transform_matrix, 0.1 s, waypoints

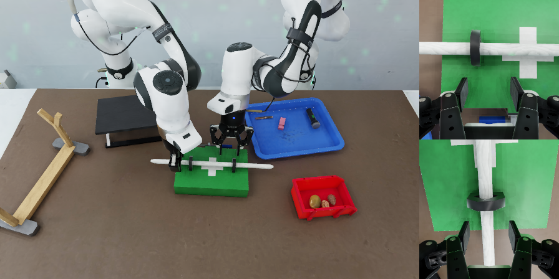R 550 -112 74, -1 0 -100, 99 -10 -1, 52. L 512 54 76, 39 -5 -92, -5 -100 3, 55. Camera 1034 -25 847, -60 1 -80, 1 100 1
right matrix: 0.101 0.995 -0.010 0.550 0.995 -0.101 0.001 -0.112 0.000 -0.010 -1.000 0.074; gripper: 0.052
left matrix: 0.921 -0.054 0.385 0.512 -0.038 -0.998 -0.049 0.054 0.387 0.030 -0.922 0.076; gripper: 0.055

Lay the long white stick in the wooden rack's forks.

right matrix: 0.097 0.995 -0.010 0.550 0.995 -0.097 -0.001 -0.089 -0.002 -0.010 -1.000 0.088; gripper: 0.062
left matrix: 0.924 -0.076 0.375 0.501 -0.073 -0.997 -0.023 0.083 0.375 -0.006 -0.927 0.145
